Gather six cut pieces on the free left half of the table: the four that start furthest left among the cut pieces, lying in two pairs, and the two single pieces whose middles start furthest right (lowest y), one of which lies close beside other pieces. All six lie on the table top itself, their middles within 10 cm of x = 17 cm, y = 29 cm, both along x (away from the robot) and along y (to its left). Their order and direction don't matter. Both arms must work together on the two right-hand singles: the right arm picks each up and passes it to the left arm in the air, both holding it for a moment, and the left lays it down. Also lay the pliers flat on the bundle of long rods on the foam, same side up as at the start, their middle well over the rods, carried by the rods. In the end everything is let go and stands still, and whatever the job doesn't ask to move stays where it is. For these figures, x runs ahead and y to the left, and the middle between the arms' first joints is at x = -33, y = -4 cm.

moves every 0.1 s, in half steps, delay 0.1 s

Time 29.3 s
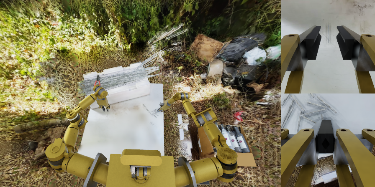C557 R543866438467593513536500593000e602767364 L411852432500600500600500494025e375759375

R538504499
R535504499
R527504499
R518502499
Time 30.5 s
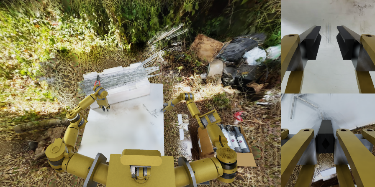C557 R550866436467594513537500593000e610771362 L411852432500600500600500494025e375759375

R502506462
R502506462
R502506462
R502504459
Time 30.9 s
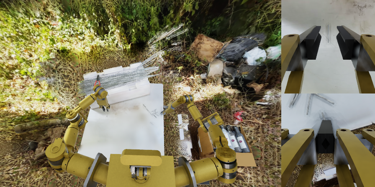C557 R549866429467593513537500593000e615776358 L411852432500600500600500494025e375759375

R502504465
R502506473
R502504482
R502504487
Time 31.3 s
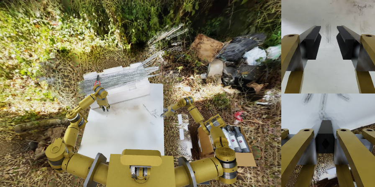C557 R548866423467593513536500593000e620779355 L411852432500600500600500494025e375759375

R502498493
R501492496
R501488499
R501486501
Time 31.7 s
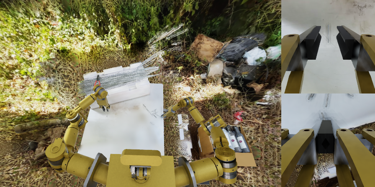C557 R549866421468594512537501593000e621780355 L411852432500600500600500494025e375759375

R501492501
hold
hold
hold
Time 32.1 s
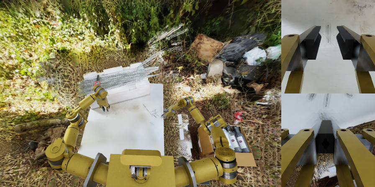C557 R550865421468594512537500593000e620779356 L411852432500600500600500494025e375759375

R500500500499496496526
R501500499500492492526
R497496500499484484520
R499496499498476475500
R491490503496474473500
